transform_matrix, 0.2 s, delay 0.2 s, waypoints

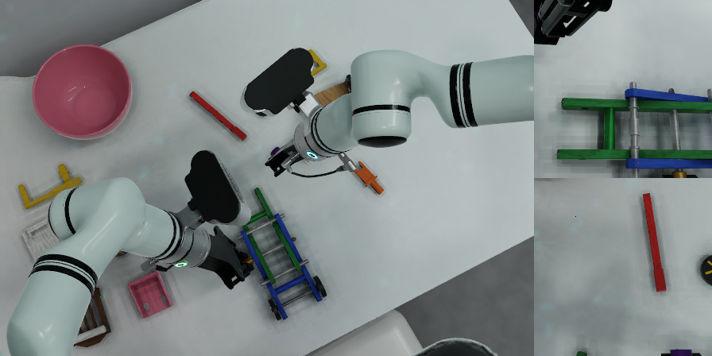R 382 -101 49, 23 20 -95, 27 -95 -13, 16. L 272 21 27, -26 -35 -90, -96 1 27, 12. Camera 171 35 949, 21 -11 -97, -47 -88 0
right matrix: 0.935 0.274 0.226 0.382 0.232 -0.953 0.195 -0.101 0.268 -0.130 -0.954 0.049; gripper: 0.016
left matrix: 0.082 -0.963 -0.257 0.272 -0.936 0.015 -0.353 0.021 0.343 0.269 -0.900 0.027; gripper: 0.012

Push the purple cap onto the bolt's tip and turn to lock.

right matrix: 0.740 0.647 0.182 0.344 0.560 -0.744 0.366 -0.109 0.372 -0.169 -0.913 0.044; gripper: 0.000
left matrix: 0.089 -0.962 -0.258 0.272 -0.937 0.007 -0.349 0.021 0.338 0.273 -0.901 0.027; gripper: 0.000
